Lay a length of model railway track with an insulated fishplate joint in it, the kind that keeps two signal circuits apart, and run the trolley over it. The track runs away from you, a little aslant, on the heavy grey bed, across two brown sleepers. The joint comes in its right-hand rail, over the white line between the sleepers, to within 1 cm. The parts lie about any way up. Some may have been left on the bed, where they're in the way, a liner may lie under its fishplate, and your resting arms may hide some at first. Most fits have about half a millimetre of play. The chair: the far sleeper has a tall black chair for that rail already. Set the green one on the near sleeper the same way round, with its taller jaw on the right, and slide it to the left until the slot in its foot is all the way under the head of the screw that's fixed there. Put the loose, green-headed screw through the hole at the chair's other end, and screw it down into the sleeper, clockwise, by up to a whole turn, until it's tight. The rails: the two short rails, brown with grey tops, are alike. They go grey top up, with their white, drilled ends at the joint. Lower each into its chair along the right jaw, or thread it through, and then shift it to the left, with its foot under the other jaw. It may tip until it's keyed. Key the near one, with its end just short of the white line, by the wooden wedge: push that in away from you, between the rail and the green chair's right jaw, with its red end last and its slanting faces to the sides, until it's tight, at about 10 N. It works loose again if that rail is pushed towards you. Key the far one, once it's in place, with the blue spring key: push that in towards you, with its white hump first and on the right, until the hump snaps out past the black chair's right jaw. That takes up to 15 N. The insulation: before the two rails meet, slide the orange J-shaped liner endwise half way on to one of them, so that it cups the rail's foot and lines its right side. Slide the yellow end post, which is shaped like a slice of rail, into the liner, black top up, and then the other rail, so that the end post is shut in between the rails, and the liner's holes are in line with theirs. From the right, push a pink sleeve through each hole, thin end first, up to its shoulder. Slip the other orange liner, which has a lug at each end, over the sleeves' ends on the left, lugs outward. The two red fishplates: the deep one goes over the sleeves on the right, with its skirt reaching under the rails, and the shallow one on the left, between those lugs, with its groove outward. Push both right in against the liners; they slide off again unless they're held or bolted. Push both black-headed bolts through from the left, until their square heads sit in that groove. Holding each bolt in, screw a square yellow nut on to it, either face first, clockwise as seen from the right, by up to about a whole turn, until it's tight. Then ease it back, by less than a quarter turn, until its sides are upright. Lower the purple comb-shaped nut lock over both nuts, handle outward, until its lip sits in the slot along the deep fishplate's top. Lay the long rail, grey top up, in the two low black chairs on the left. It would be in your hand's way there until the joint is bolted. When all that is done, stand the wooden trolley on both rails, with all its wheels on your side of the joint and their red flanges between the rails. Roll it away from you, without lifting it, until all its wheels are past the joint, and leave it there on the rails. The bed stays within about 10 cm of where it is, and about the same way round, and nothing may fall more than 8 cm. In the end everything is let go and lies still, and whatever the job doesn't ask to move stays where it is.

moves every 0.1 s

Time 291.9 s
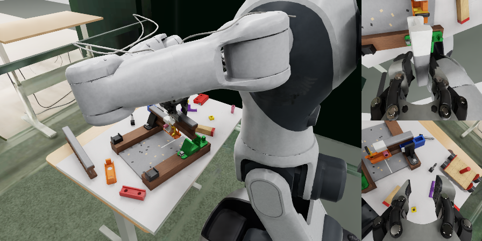C536 R515618484419558492479483596044e593515521 L504626425517598509575481563029e465551347

R495505464502489506500 L531518496501497499490
R495505465502490505500 L526521492499497501490e494469525
R497504477501494503500 L514513494e497480519
R497509476502492504500 L504504497
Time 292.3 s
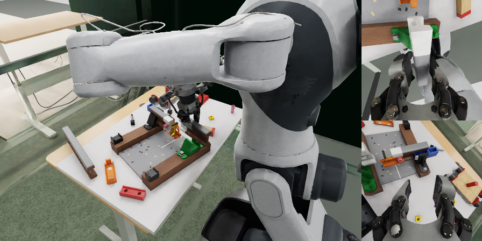C536 R513619473416551484469478592044e585521522 L513633423517598509573482566029e463543353

R494512470504489507500 L499499502
R497513471502490505500
R498519474502490505500 Le499485508
R496525474503489507500 Le499481510
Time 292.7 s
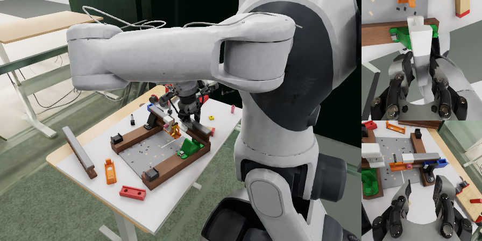C536 R510624463413543474459469586044e575531521 L514633423517598509573481566029e463541355

R498526475502490506500e480535496 L496499500
R498528478502490505500e484536495 L498499501
R497532482503490506500
R498532483503491506500 Le500483510
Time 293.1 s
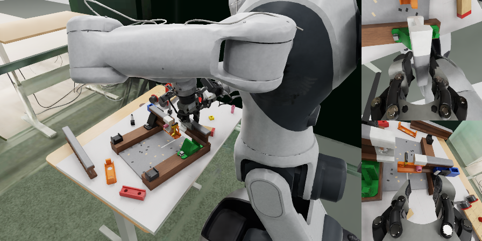C536 R509635456414536463451461578044e568544518 L514633423517598509573481566029e463538356

R500522488501494503500 Le501479512
R500518489501495503500 L496499500
R499517490502495504500 L498499501
R500517490501495502500
